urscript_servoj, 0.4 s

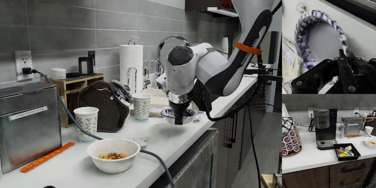R joints -14 2 -17 -143 -76 146 32, 405 -333 63, 1 -66 -75, -3 75 -66, 10. Camera 380 620 372, 17 -96 -21, -98 -18 0
servoj([-0.2472, 0.0397, -0.2923, -2.4922, -1.3340, 2.5409, 0.5667])
rq_move(226)

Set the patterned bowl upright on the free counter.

servoj([-0.2634, 0.1406, -0.3094, -2.4304, -1.4153, 2.5946, 0.6434])
